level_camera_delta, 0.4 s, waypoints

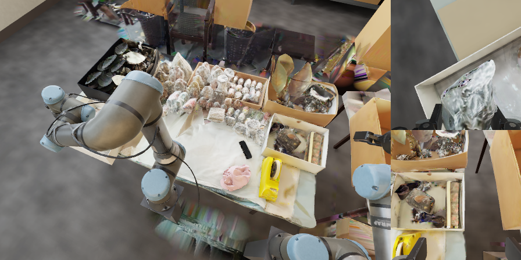R 597 633 322, 19 88 44, 93 -2 -37, 87. L -636 919 554, -27 96 10, 72 13 68, 54. Camera 1067, 0 86 51, 100 0 0

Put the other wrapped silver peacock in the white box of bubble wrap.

L500526500500500500460
